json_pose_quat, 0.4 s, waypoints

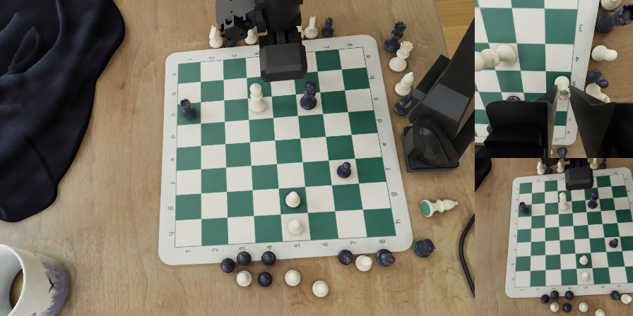R 203 -170 36, 0 0 -100, 3 -100 0, 12. Camera 221 204 563, 9 -35 -93, -99 1 -10
{"arm": {"position": [0.203, -0.170, 0.036], "rotation": [0.002, -1.000, -0.013, 0.001], "gripper": 0.012}}

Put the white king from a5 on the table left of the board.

{"arm": {"position": [0.203, -0.170, 0.049], "rotation": [0.002, -1.000, -0.013, 0.005], "gripper": 0.000}}
